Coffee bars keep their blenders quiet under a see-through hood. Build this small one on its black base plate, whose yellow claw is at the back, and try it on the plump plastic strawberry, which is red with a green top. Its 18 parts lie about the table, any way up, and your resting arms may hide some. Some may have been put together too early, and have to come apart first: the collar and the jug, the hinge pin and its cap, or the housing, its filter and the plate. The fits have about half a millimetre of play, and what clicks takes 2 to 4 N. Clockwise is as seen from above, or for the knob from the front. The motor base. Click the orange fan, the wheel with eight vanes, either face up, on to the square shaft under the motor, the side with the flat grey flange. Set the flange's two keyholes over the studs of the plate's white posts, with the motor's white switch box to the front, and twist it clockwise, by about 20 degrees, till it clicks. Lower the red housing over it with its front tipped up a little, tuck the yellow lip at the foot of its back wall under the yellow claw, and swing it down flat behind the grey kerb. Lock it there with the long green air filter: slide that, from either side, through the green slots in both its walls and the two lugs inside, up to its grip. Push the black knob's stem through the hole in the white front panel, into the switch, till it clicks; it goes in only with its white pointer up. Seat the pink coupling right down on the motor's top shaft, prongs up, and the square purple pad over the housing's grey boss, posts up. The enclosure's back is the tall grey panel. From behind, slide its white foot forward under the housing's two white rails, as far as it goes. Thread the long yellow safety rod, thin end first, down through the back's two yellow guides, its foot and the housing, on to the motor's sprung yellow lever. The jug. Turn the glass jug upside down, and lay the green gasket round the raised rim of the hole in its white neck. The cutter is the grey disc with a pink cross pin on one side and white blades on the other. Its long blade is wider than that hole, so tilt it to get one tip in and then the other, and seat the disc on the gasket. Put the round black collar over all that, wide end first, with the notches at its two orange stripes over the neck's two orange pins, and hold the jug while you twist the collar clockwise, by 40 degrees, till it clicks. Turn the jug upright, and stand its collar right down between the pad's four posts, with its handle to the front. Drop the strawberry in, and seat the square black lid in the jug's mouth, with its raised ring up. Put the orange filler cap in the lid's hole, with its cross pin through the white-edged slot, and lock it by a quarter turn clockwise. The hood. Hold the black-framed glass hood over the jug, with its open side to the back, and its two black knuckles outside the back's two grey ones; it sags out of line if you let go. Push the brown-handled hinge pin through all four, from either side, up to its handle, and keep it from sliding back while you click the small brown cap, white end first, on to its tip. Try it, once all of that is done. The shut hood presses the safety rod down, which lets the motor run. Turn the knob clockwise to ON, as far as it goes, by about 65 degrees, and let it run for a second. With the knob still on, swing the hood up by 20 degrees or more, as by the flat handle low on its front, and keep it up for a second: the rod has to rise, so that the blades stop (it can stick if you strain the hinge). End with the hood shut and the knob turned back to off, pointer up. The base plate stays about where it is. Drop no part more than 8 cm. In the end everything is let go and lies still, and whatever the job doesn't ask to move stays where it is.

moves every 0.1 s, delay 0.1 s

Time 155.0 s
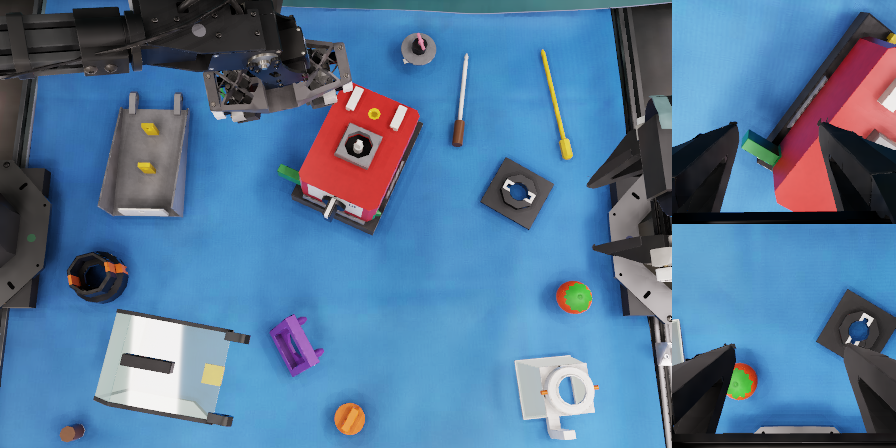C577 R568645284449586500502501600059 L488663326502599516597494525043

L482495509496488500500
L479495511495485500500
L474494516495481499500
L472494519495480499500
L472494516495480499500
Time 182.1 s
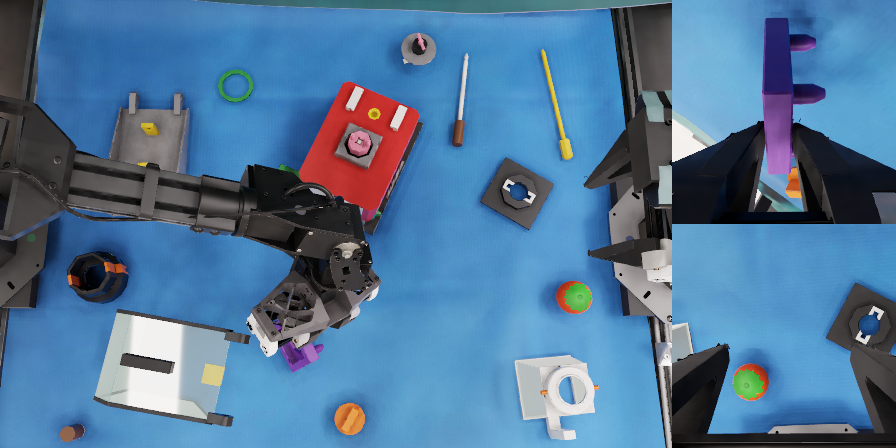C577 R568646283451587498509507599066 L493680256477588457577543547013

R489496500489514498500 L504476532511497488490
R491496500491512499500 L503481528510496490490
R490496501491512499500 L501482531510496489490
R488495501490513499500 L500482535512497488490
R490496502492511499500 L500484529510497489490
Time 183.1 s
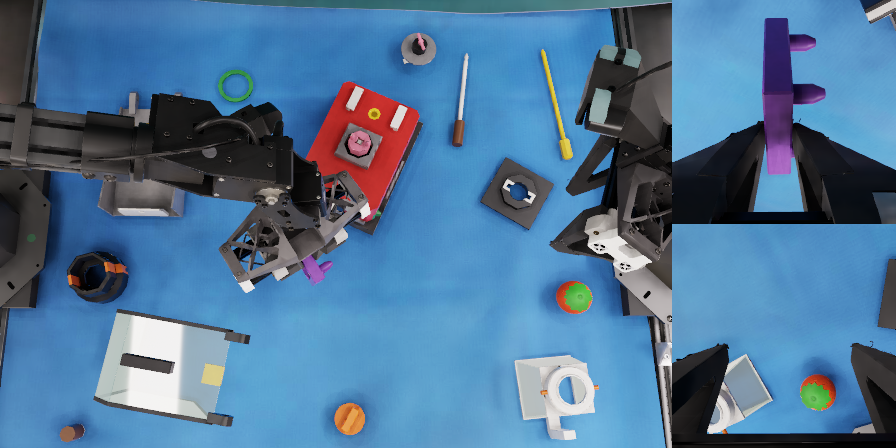C577 R560646283456589490543531585067 L495664279509598485583501556013

R489495503492511499500 L497482529510499490490
R488495505491512499500 L496481530511499489490
R488495505490514500500 L494480533513499488490
R489495504491512500500 L496481529511499489490
R488494505491512500500 L497481531511499489490
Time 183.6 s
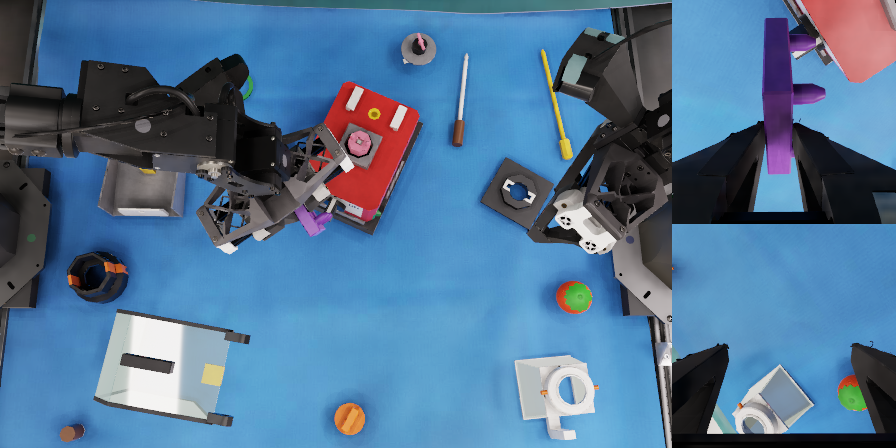C577 R556645284457589486560539570067 L493655291526597501581478555013

R486494506489514499500 L499480534513500487490
R489494506492511500500 L499485526511500490490
R488495507491513500500 L507487527512500489490
R486494507489515500500 L515488530514501487490
R484494510488516500500 L525491531515502486490
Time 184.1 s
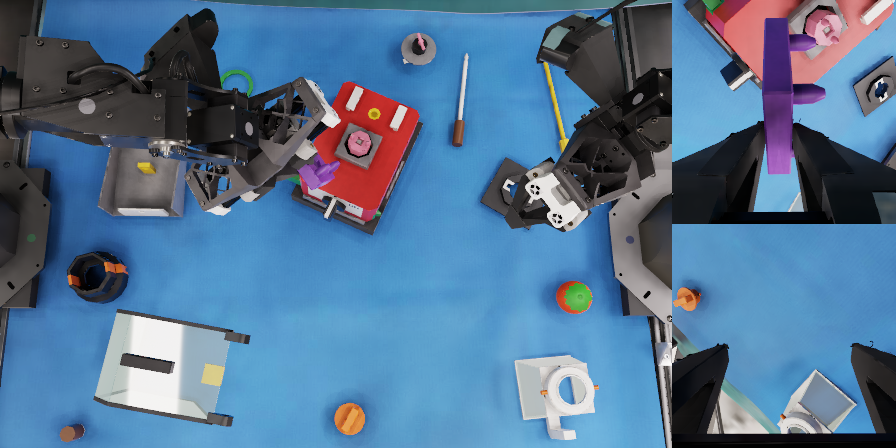C577 R551645286457588482573546551067 L495648301542590516575456550013

R485494511489516499500 L532494528515503486490
R487493508492512500500 L529499522512503490490
R487493509491513500500 L528501517510504492490
R485494511489515500500 L529499516510505491490
R483493515487518500500 L521499511507504494490
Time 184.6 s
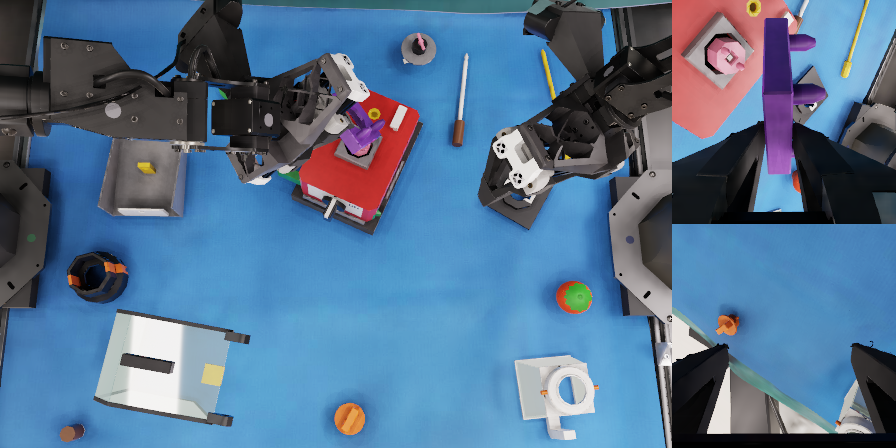C577 R545645290456587478583549526067 L506646310557577528568437538013

R483493516487518500500 L511499508504502497490
R484493517487518500500 L505498505
R483493518487518500500 L504499504
R483493519487518501500 L504499503
R484493520487518501500 L504499503
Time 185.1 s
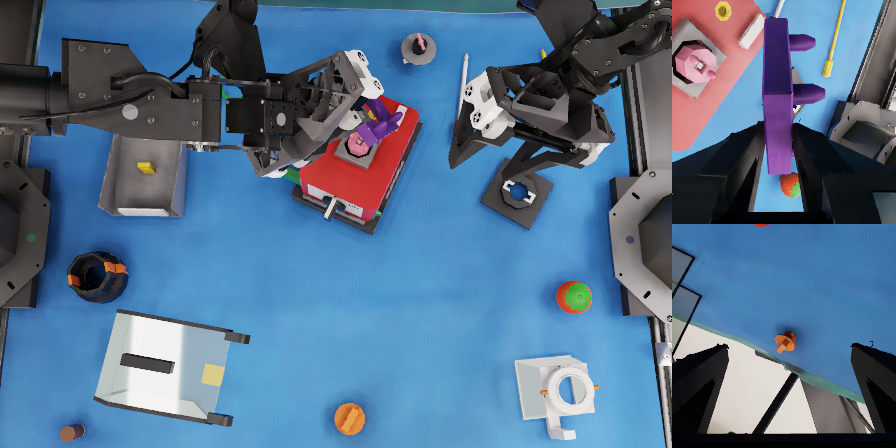C577 R538645297452583473587548492067 L509646312560574529566433534013

R485493520487518501500 L502499503
R485493521487518501500 L501500503
R485493523487518501500
R486493524487518501500
R487493525487518501500
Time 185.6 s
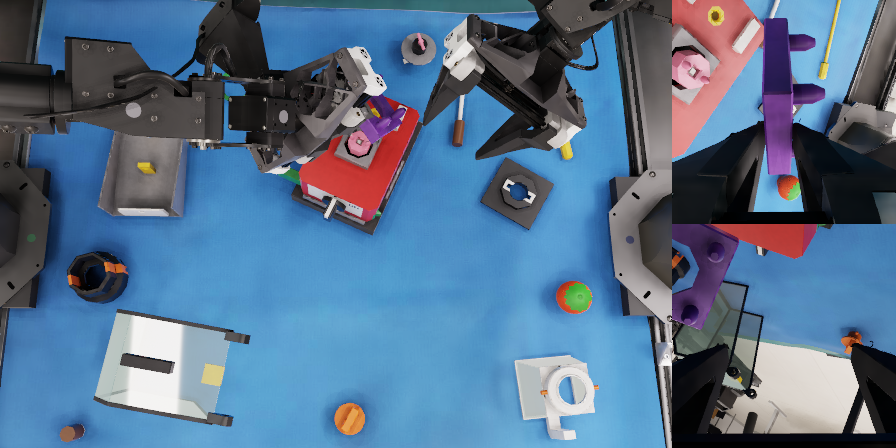C577 R532645306446579471581541458067 L510646313561574530566432533013

R487492526487518502500
R489492525488516502500
R491492522490514502500
R493492518492511502500
R495492511495507502500
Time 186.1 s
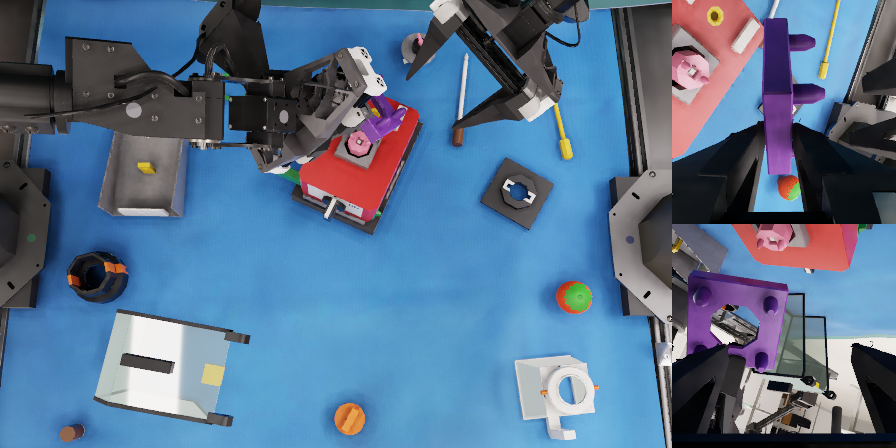C577 R527645316439574471568530433067 L510646313561574530566432533013

R496491510496506503500
R496491509496506503500
R496491510496506502500
R497491510496506502500
R497492509496506502500
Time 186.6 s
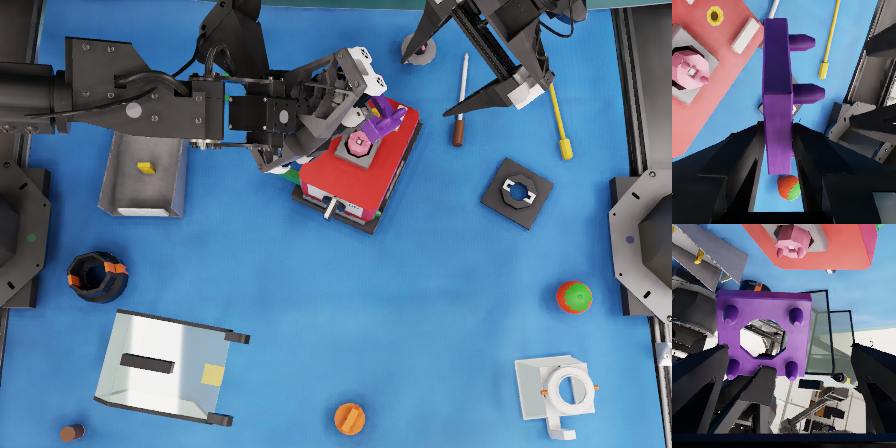C577 R525645320437572471562524425067 L510646313561574530566432533013

R497491510497506503500
R498491507498504503500
R499491504499502502500
R499491502
R499490501
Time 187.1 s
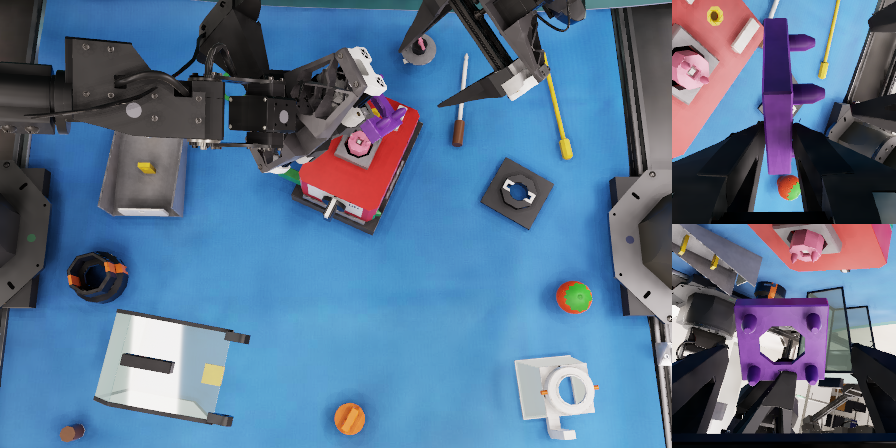C577 R525646323435571472557521421067 L510646313561574530566432533013

R500491501
R500491501
R500492500
R500493500
R500494500
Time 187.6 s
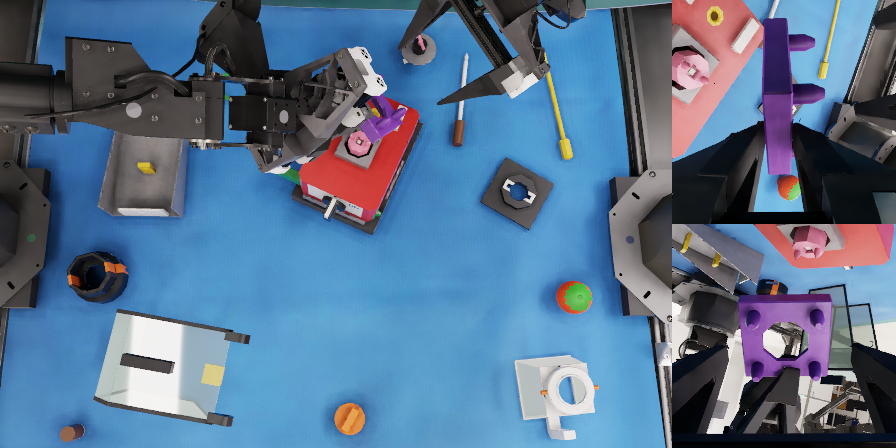C577 R525645323435570472557522421067 L510646313561574530566432533013

R500496500
hold
hold
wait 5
R492507496
R486513494
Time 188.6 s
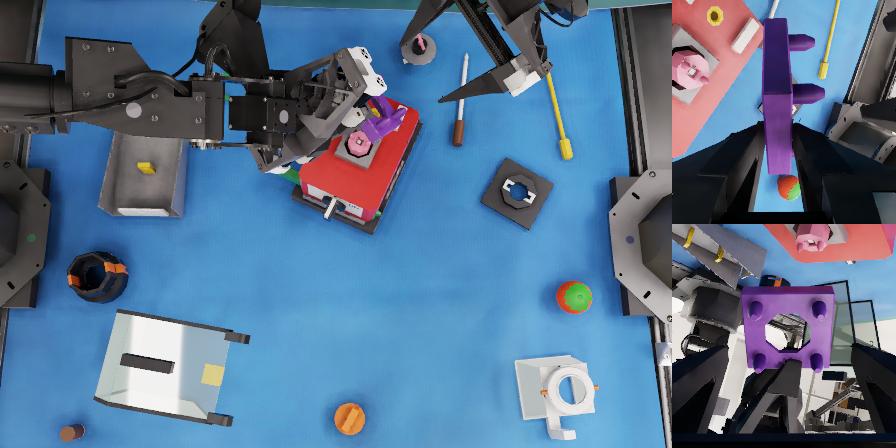C577 R524643324434570473556523421067 L510646313561574530566432533013

R484517493499500500500
R485518491
R488517492
R490516492
R492515492
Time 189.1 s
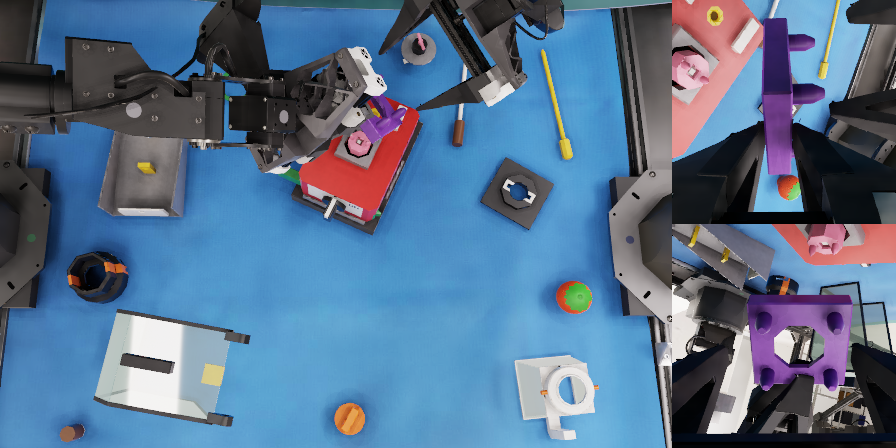C577 R519647322432568474555524420067 L510646313561574530566432533013

R495513493
R495512494
R495513493
R494513493
R495513493
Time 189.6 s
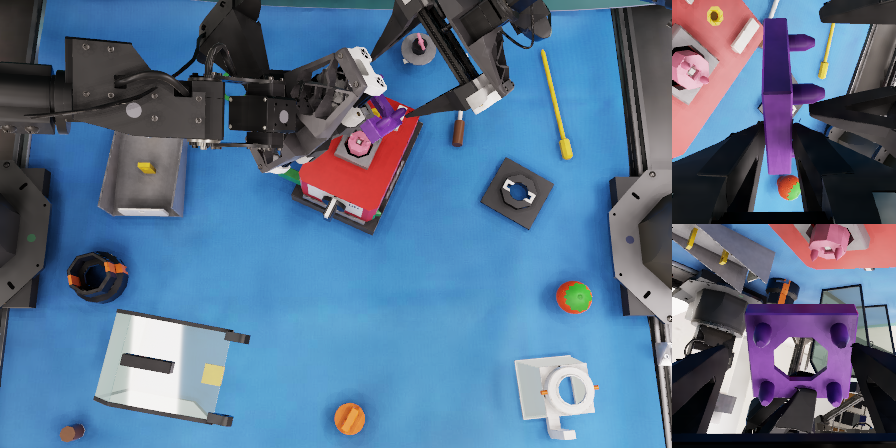C577 R516649321432568474555524420067 L510646313561574530566432533013

R497511494
R498509495
R499508495
R500508495
R500508495
R500508495
R500507496499498499460
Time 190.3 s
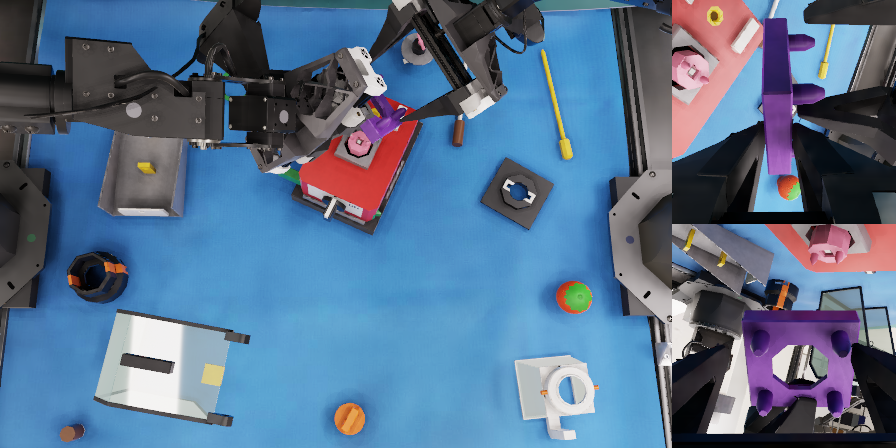C577 R515650321432569473555523420067 L510646313561574530566432533013

R501505498499499499460
R500503499499500499460
R501502499499500500460
R501502499499500499460
hold
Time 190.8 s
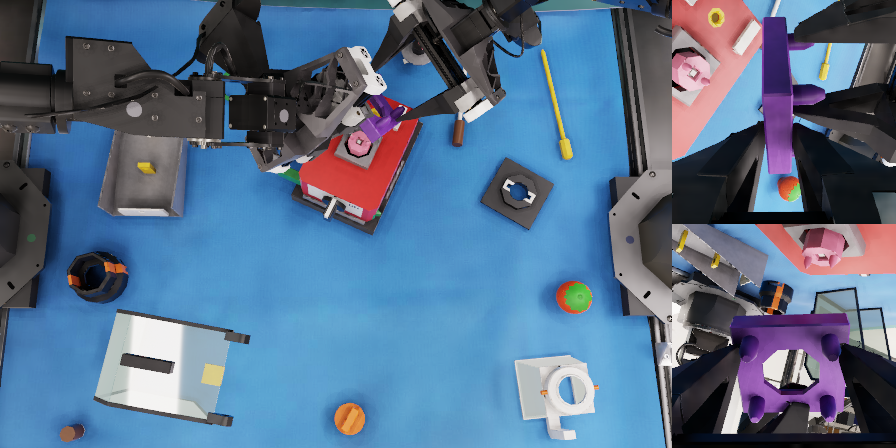C577 R515651320433569472556523421053 L510646313560574530566432533013

hold
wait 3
L500499499500500499514
L500500500500500500512
L500499500500500500509
R499498500
